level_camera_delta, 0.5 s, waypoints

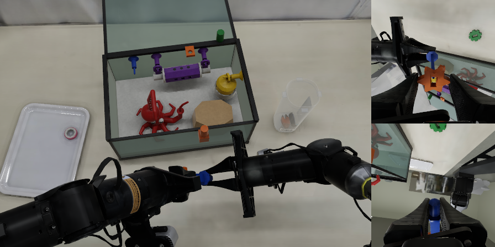R 38 661 172, -91 42 -3, 10 17 -98, 14. L -23 580 147, 52 77 37, -84 54 6, 47. Camera 852, -1 92 40, 100 1 0

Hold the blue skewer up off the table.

R500500500500500500486 L503503504498501496455
